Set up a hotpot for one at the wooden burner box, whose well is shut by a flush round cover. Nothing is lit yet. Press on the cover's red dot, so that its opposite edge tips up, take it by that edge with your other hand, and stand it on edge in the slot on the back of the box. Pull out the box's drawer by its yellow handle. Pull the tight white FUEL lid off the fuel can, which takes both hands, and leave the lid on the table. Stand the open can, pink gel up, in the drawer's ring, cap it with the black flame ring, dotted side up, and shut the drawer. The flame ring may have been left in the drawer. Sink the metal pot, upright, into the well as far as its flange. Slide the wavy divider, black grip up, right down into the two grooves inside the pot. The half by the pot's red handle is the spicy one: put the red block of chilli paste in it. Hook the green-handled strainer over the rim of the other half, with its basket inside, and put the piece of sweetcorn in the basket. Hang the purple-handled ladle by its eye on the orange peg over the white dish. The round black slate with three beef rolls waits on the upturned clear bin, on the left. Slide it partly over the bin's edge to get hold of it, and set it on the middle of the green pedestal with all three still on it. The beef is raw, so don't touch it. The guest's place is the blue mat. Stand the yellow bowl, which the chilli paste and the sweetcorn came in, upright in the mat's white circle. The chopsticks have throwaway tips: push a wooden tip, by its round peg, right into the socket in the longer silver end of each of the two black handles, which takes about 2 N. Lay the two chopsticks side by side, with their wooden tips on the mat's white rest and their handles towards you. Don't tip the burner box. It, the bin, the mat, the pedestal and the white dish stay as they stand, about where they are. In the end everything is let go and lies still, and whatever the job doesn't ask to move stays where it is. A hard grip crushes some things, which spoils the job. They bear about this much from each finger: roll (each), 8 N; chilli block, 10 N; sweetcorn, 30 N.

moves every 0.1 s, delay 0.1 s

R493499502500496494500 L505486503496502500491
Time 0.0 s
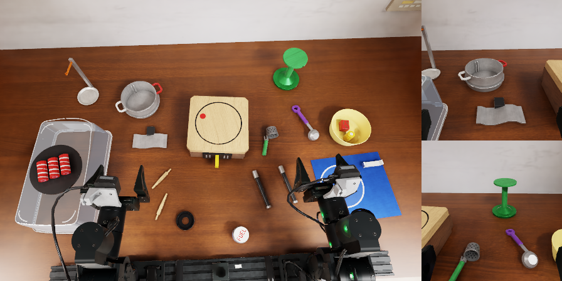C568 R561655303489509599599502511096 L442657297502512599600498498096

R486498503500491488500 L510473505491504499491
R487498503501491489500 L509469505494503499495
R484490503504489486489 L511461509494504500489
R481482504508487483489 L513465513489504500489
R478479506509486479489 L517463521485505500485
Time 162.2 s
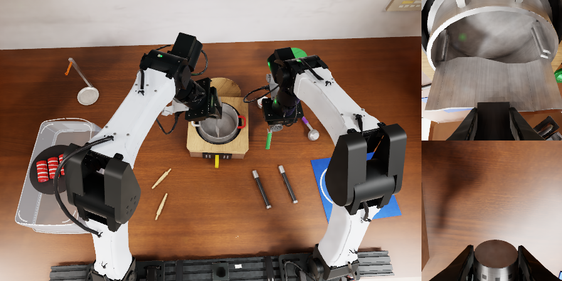C568 R544683337500600500599500510035 L501662335554584502507493600024

L498506501497499500490
L499508501496499500490
L499507500496499500490
L499509501496499500490
L499512502495499500490
L499515501494499500490
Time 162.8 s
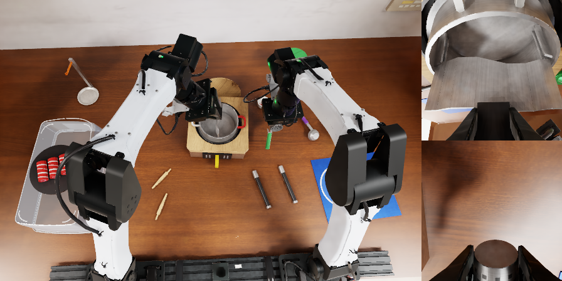C568 R544683337500600500599500510035 L501663335554584501507494600024

L500517501494500500490
L500509500496500499490
L500504499497500499490
L500505498497500499490
L499506498497500499490
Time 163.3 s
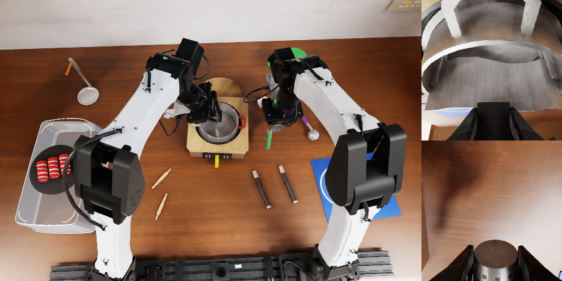C568 R544683337500600500599500510035 L501668335553585498507498600024

L499509498497499499490
L499512498496499499490
L499511498496499499490
L500510499497500499490
L500510501
L500510501
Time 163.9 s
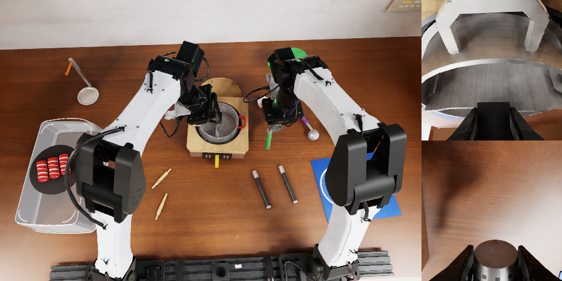C568 R544683337500600500599500510035 L501671336552585497507499600024

L500507501
L500503500
L500504500
L500504500
L500504500
L500504500
L500504500
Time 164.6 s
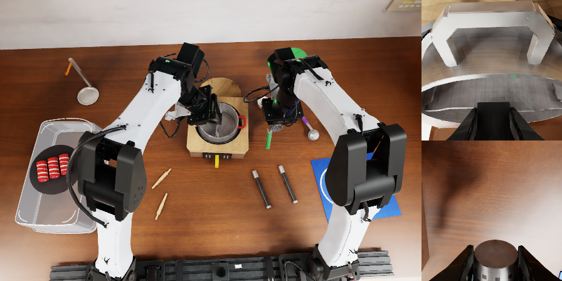C568 R544683337500600500599500510035 L501672336553585496507500600024

L500503500
L500503500
L500503500
L500503500
R500498498498506505490 L500503500500499500518
R499496497496512509490 L500503500500499500518
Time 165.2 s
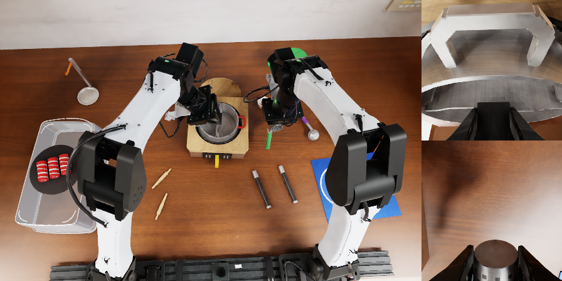C568 R544683337500600500599500510035 L501672336554584496507500600025

R496495491493516513490 L500503500500499501514
R494494489492518514490 L497502497498499503500
R491494487491518515490 L491489501501499502500
R489494485490518515490 L487474506505500501500
R490495487492515512490 L487470509507500500500
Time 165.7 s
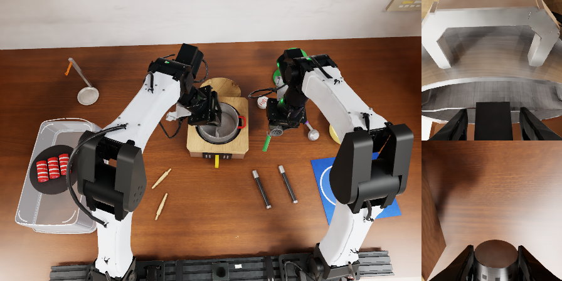C568 R543682332487599491599513493035 L502673335555583495507501600040

R490494486491515513490 L488465511513506499500
R490493482490516514490 L487464508517512499500
R490493479488518515490 L492464503520518498500
R490492479487519516490 L497463500522522497500
R488492481488520517490 L500462498524523496500
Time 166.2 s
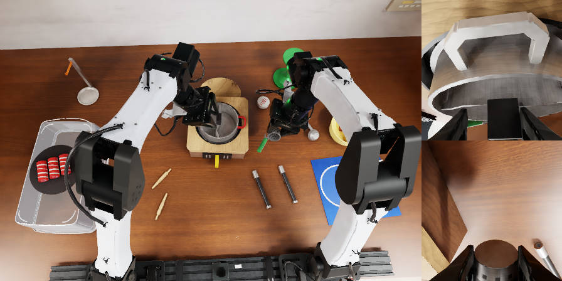C568 R541680328472595485594524475035 L499671334554584492517498599040

R487492483489520517490 L501462497524524496500
R487492484489520517490 L503464496525524495494
R487491485489520517490 L503466495525525495494
R487491485489520517490 L504468494524525495500
R487490485489520518490 L505470493524525495500
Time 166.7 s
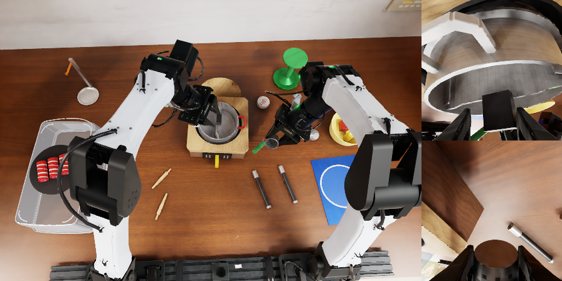C568 R538678321451585481578534448035 L499667333554584496544476587035

R487490485488520518490 L506471493524525495500
R487490485488520518490 L508470491523526495500
R485488486489519518490 L509470490523526495500
R484485487489518518490 L510471490524527495500
R486487492492513514490 L511471489524527494500
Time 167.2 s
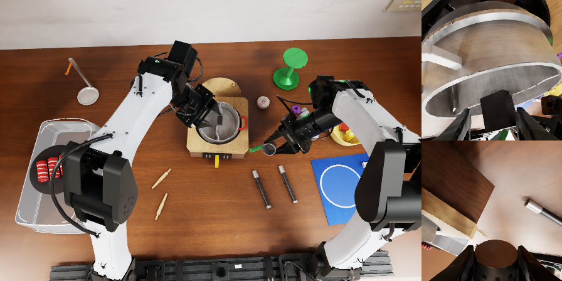C568 R535676315433573485558538428035 L499666332556583499564458565035

R490491496494509510490 L511471489524527494500
R494495498496505507490 L511472488523527494500
R496497498497503505490 L511472488523527495500
R497498498498503504490 L512472487524527495500
R497499498498503504490 L511473488524527495500
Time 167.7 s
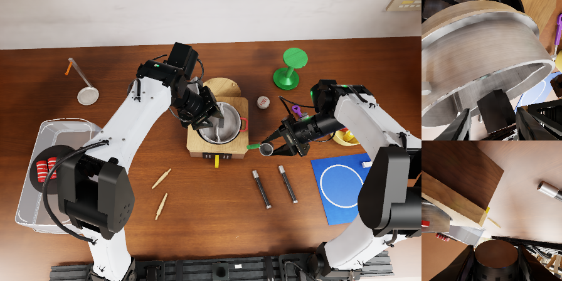C568 R533673314427567487550539422035 L500664330557582500576447537035

R498499498498502503490 L511473488524526495500
R499498499 L508471494525525494500
L506470495526524494500
L506469495527524494500
L507469494527524495500
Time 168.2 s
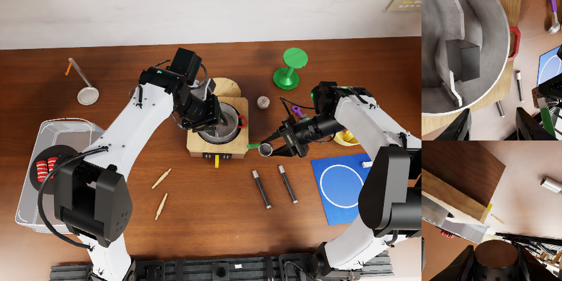C568 R532673313425565487546539420035 L502663326560580499580440503035

L507470493527525495500
L506471496521518496500
L505473498516512496500
L504474500512507496500
L503474500510505496500
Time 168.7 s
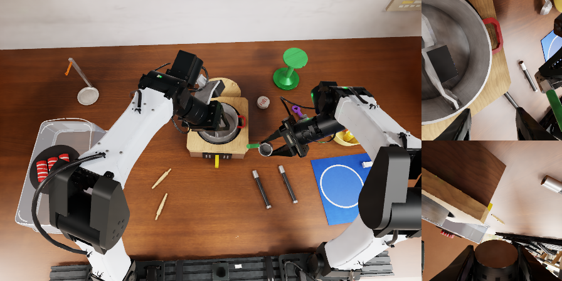C568 R532673313425564488546539420035 L503662324561579500576441473035

L503474500509503496500
L503474500509503496500
L503477500507502496500
L503486499504501497500
L502495500
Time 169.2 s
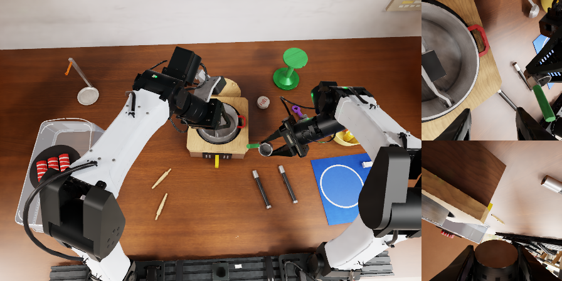C568 R532673313425564488546539420035 L504656324564577504573441466035

hold
hold
hold
L501499498505506500500
L502498496511512500500
L502497494516517500500
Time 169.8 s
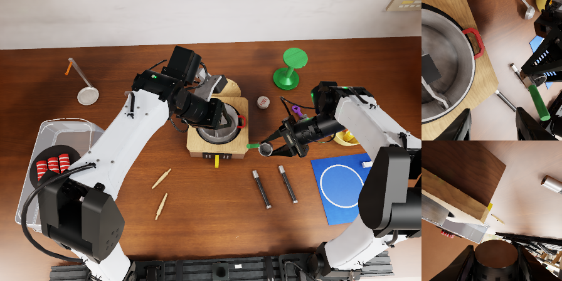C568 R532673313425564488546539420035 L505656324564576505572442462035

L503496493518520500500
L502496493519521500500
L503497494519521500500
L502498493520521500500
L503497493520521500500
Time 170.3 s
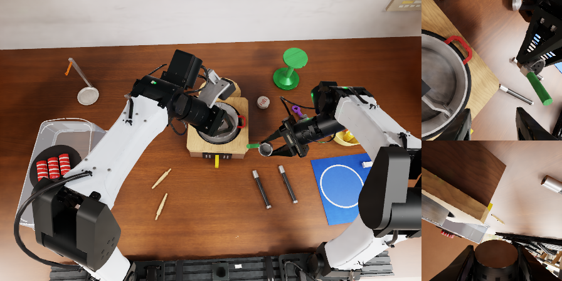C568 R532673313425564488546539420035 L506654322566575506559453435035

L502497492520521500500
L503497493520521500500
L502497493520521501500
L503498493520521501500
L502497493520521500500
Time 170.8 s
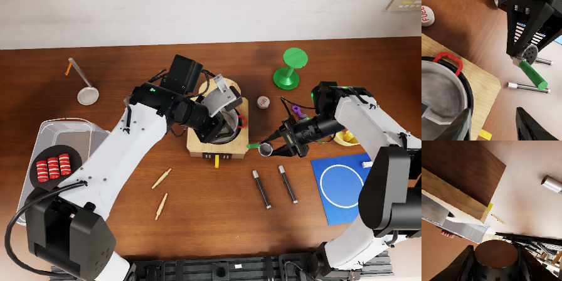C568 R532673313425564488546539420035 L507653320568573507539472412035

L502498492520521500500
L502498492520521500500
L503498492521521500500
L503498492521521501500
L502498492520520501500
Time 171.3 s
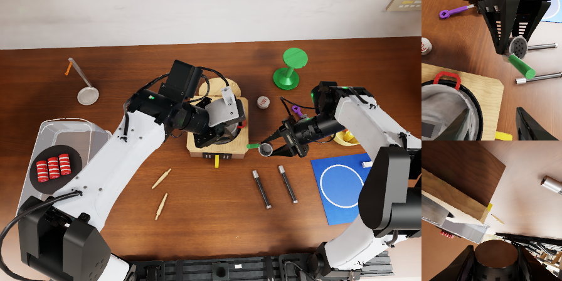C568 R532673313425565488546539420035 L507652317570571508515496401035

L502498492520520501500
L502498492521520500500
L503499492521520500500
L502499492520520501500
L502499491520520501500
